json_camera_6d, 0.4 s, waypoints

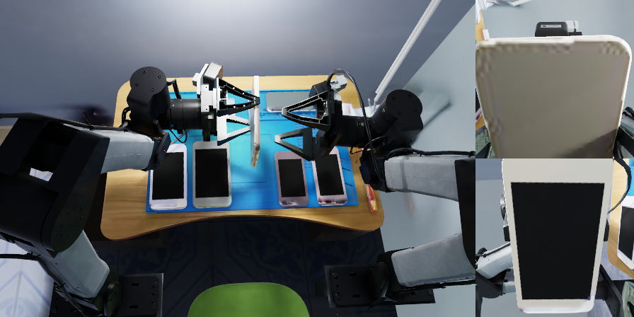R 87 -58 620, -100 -8 0, -3 40 92, 98. L 23 -83 635, 100 -1 6, 5 -42 -91, 82. Camera 723, 3 -37 -93
{"right": {"position": [0.087, -0.058, 0.620], "rotation": [0.075, -0.914, 0.400, -0.031, 0.399, 0.917], "gripper": 0.098}, "left": {"position": [0.023, -0.083, 0.635], "rotation": [-0.040, -0.908, 0.417, 0.052, -0.418, -0.907], "gripper": 0.082}}

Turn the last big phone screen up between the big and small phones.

{"right": {"position": [0.077, -0.054, 0.618], "rotation": [0.060, -0.906, 0.418, -0.041, 0.416, 0.908], "gripper": 0.098}, "left": {"position": [0.023, -0.084, 0.630], "rotation": [-0.037, -0.914, 0.403, 0.050, -0.404, -0.913], "gripper": 0.040}}
